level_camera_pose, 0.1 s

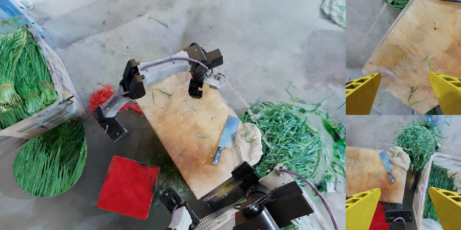R 268 587 -45, 39 86 32, 67 -3 -75, 94. L 133 782 376, 20 98 -4, -24 1 -97, 93. Camera 898, 0 96 28, 100 0 0
R567647239539586532567497425094 L533695344520598496476501403093

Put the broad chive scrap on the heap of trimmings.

L532699344515599496477499403094
